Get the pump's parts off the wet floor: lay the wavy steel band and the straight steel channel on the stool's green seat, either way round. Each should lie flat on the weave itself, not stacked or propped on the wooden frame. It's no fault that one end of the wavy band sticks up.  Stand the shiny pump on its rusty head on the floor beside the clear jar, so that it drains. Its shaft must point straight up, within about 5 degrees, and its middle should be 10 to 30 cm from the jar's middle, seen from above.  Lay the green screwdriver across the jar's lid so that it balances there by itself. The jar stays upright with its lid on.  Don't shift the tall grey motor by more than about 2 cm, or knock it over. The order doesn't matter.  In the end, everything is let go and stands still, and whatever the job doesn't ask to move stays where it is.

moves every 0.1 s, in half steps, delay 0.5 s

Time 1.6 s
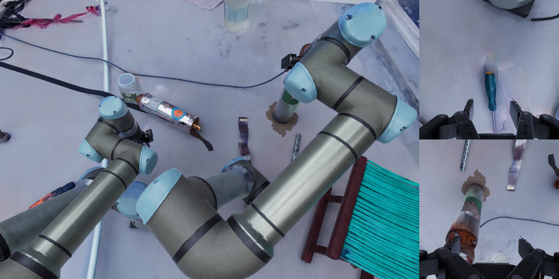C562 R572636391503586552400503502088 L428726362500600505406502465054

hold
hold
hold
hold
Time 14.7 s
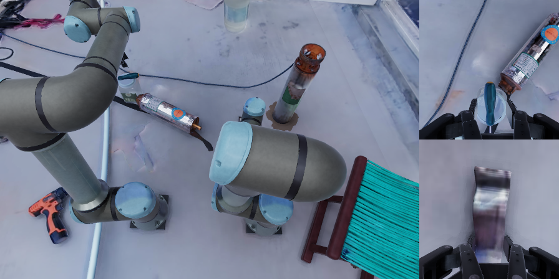C562 R540744374500600500400500495046 L407686449517598503519500402046

R550366445502510500490
R562380432502510498490
R572392418502514498490
R574392416500512498490
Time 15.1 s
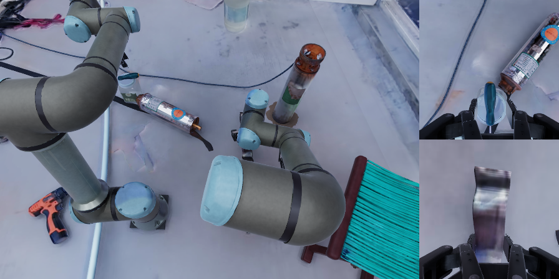C562 R541727373500600500400500496046 L407686449517598503519500402046

R576394414502514500490
R574394414502514500490
R574394414502514500490
R574394414500514500490
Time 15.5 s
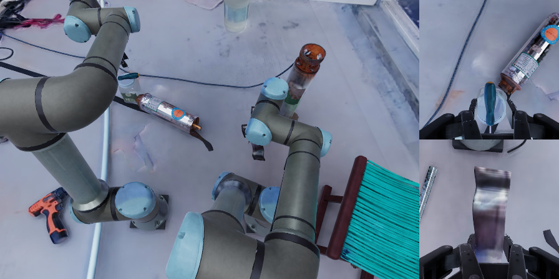C562 R551705362500600500400500502046 L407686449517598503519500402046

R576396412500512500490
R576398412502514500490
R575400410502514498490
R577404408502516498490
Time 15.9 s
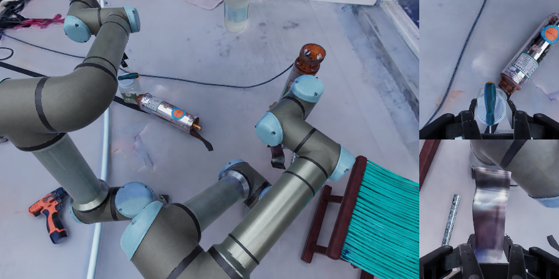C562 R565686346500600501401500511046 L407686449517598503519500402046

R581410403500514498490
R584416401500516500490
R588424398500516500490
R590432394500518500490
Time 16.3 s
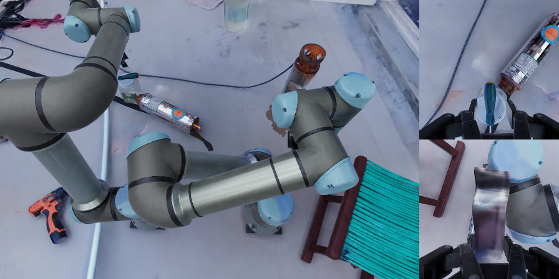C562 R578667330500600501402500520046 L407686449517598503519500402046

R593446390502514500490
R597456387502512500490
R599476385502512500490
R600490383500514500490
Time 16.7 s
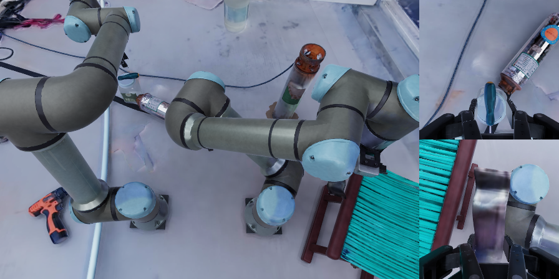C562 R593652312501600501404501529046 L407686449517598503519500402046

R591514392500512500490
R584524401500510500490
R560528428500508500490
R544522448500508500490
